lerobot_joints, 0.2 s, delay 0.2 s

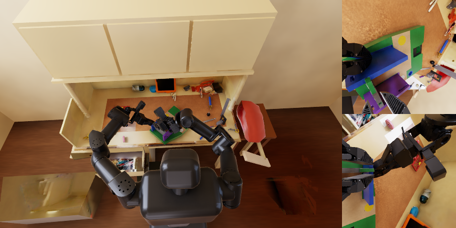R joints 118 -166 -128 -97 -94 68 -48, 504 119 143, 51 49 -71, 70 -71 0, 22. L joints -81 43 -90 -68 61 32 -59, 545 140 60, -2 -76 -64, -88 -29 38, 0. Camera -165 36 1249, 55 -2 -83, -5 -100 -1
{"right_j1.pos": 118.4, "right_j2.pos": -166.2, "right_j3.pos": -127.9, "right_j4.pos": -97.0, "right_j5.pos": -94.2, "right_j6.pos": 67.7, "right_j7.pos": -47.5, "right_grip.pos": 23, "left_j1.pos": -80.8, "left_j2.pos": 43.2, "left_j3.pos": -89.6, "left_j4.pos": -67.6, "left_j5.pos": 61.3, "left_j6.pos": 31.6, "left_j7.pos": -59.4, "left_grip.pos": 0}

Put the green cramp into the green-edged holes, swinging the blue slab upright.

{"right_j1.pos": 115.0, "right_j2.pos": -163.3, "right_j3.pos": -126.8, "right_j4.pos": -99.8, "right_j5.pos": -102.8, "right_j6.pos": 66.3, "right_j7.pos": -52.6, "right_grip.pos": 22, "left_j1.pos": -80.8, "left_j2.pos": 43.2, "left_j3.pos": -89.6, "left_j4.pos": -67.6, "left_j5.pos": 61.3, "left_j6.pos": 31.6, "left_j7.pos": -59.4, "left_grip.pos": 1}
